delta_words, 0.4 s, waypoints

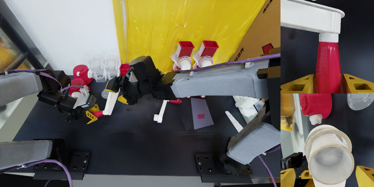R -105 408 314, -83 52 20, 52 85 -3, 66. L -179 450 238, 76 65 -7, -4 -6 -100, 26. Camera 553, 0 79 61, 100 0 0

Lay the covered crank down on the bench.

R right 32 up 18 cw 1 L left 3 down 4 near 2 tipnear 1 tipleft 2 close 26
